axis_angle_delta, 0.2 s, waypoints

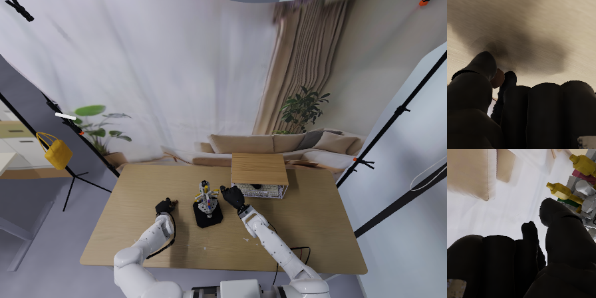R 517 15 302, 53 66 -53, -60 -16 -79, 19, tips 4 -131 205, 12 -152 196, -20 -127 106, -7 -125 94, 13 -116 90. L 587 356 16, 48 -51 -71, 72 69 -1, 19, tips -13 139 205, 4 161 198, -19 130 105, -5 128 94, 12 123 87. Camera -52 61 1270, 67 -4 -74, -5 -100 1

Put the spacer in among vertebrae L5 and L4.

right position: 0.0 0.0 0.0; rotation: 0.09 -0.81 0.58 0.1; gripper: 2.2; thumb: 0.0 0.0 0.0; index: 0.0 0.1 0.0
left position: 0.2 -0.1 0.2; rotation: -0.98 -0.21 -0.02 0.1; gripper: 0.8
